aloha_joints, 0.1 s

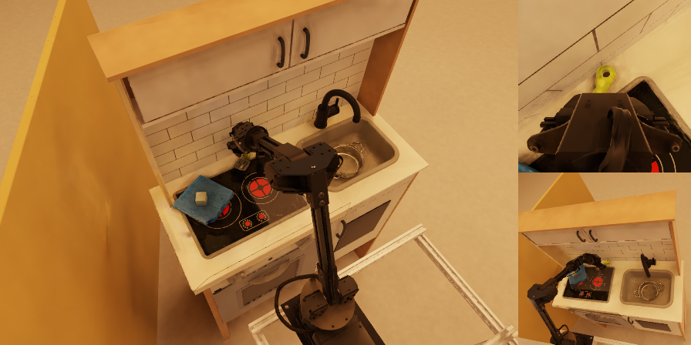R joints -3 26 10 -17 35 46, 405 -46 97, 31 -19 -93, -58 -82 -3, 41. Camera -103 195 844, 49 -26 -83, -47 -88 0
[-0.048, 0.455, 0.167, -0.297, 0.613, 0.796, 0.73]

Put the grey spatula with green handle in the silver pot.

[-0.054, 0.499, 0.140, -0.310, 0.611, 0.794, 0.75]
